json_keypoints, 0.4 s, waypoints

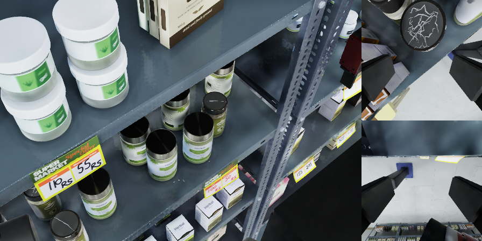R 290 -435 113, 0 -2 -100, 1 -100 2, 78. L 374 427 116, 30 -2 -95, -68 -70 -19, 78. Camera 5 318 888, 46 -36 -81, -62 -78 0
{"right": {"points": [290.4, -433.1, 233.0, 289.6, -386.4, 112.2, 290.2, -484.0, 113.9]}, "left": {"points": [338.5, 429.5, 230.6, 340.8, 392.3, 106.6, 407.5, 460.9, 125.6]}}

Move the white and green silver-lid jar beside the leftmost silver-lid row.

{"right": {"points": [290.4, -433.1, 233.0, 289.6, -386.7, 112.2, 290.2, -483.7, 113.9]}, "left": {"points": [345.7, 409.4, 236.5, 366.5, 356.6, 120.0, 427.2, 430.8, 138.0]}}
